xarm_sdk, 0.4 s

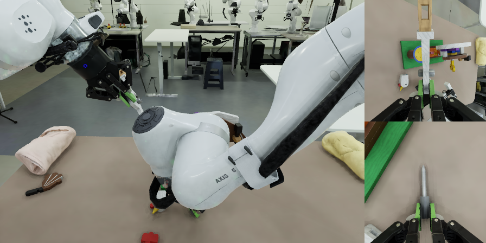R 396 -14 19, 30 -30 -91, -72 -69 -1, 16. L 481 161 302, 39 -48 -79, 11 -82 56, 11. Camera -112 2 541, 89 4 -45, 4 -100 0
right.set_servo_cartesian([396.3, -13.7, 18.6, -179.4, -24.8, -46.4])
right.set_gripper_position(154)
left.set_servo_cartesian([481.2, 161.0, 301.8, 144.6, -15.4, 18.4])
left.set_gripper_position(105)

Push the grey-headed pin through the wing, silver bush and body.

right.set_servo_cartesian([397.1, -14.1, 55.6, -179.4, -24.8, -46.4])
right.set_gripper_position(0)
left.set_servo_cartesian([481.3, 161.1, 301.8, 144.7, -15.4, 18.4])
left.set_gripper_position(0)
